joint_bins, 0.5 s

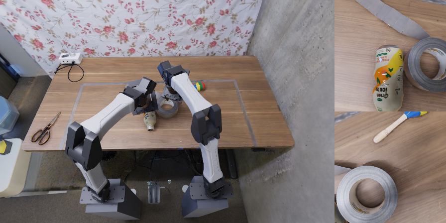R joints 24 122 120 -72 19 46, 418 -91 146, 37 -18 -91, -43 -91 1, 59. L joints -32 102 89 -49 -16 -38, 359 46 145, 53 -1 -84, 14 -98 10, 74. Camera -139 -34 899, 55 -3 -84, -4 -100 1

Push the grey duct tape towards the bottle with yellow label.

128 128 128 128 128 128 203 128 127 127 128 128 129 253
